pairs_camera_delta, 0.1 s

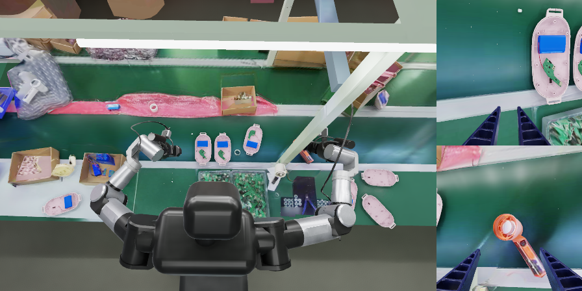R 484 -4 1269, -12 -23 97, 99 7 13, 78. L -219 45 1294, 30 8 95, 95 -8 -29, 24. Camera 1334, 1 -36 -93

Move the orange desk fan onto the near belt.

done
